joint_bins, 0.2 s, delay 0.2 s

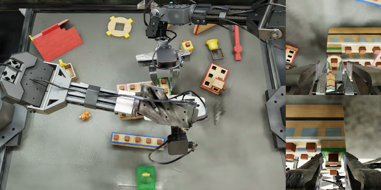R joints -26 35 -9 34 92 -129, 72 -51 81, -70 -10 -71, 13 -99 0, 31. L joints -10 44 -38 28 93 75, 16 -60 117, 46 5 -89, -12 99 -1, 47. Camera -267 12 839, 38 0 -92, 1 -100 0

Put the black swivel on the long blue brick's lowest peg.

128 128 128 128 128 128 0 129 128 131 128 125 127 225
